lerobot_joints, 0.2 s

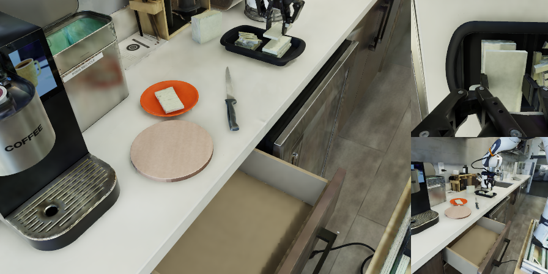R joints 0 25 -30 -105 16 127 48, 567 -299 285, 0 0 -100, 100 6 0, 45. Camera 108 590 790, 47 -56 -68, -79 -61 -5
{"j1.pos": -0.5, "j2.pos": 24.8, "j3.pos": -30.4, "j4.pos": -105.0, "j5.pos": 15.8, "j6.pos": 127.2, "j7.pos": 48.0, "grip.pos": 51}

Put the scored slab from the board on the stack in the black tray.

{"j1.pos": -0.3, "j2.pos": 24.6, "j3.pos": -30.7, "j4.pos": -105.2, "j5.pos": 15.7, "j6.pos": 127.2, "j7.pos": 48.2, "grip.pos": 6}
